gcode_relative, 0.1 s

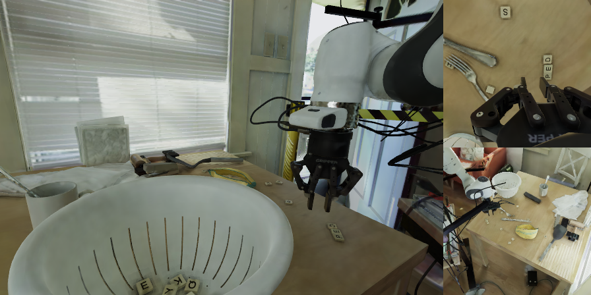R 391 -10 69, 2 -1 -100, -100 2 -2, 30. Camera 498 451 291, 23 -95 -23, -97 -24 2

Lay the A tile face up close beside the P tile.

G91 G1 X12.1 Y-3.8 Z0.4 A0.0 B0.1 C-0.2 S29.8
